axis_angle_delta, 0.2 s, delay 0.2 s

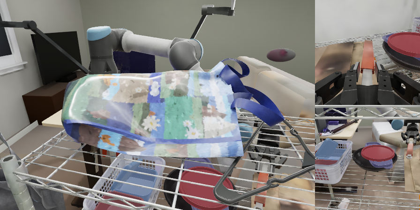R 748 -333 89, -29 -90 -32, -94 32 -6, 29. Camera 486 -923 559, -19 90 -39, 98 20 0

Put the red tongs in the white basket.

position: -4.0 1.4 2.4; rotation: 0.37 0.17 0.91 1.8; gripper: 0.0
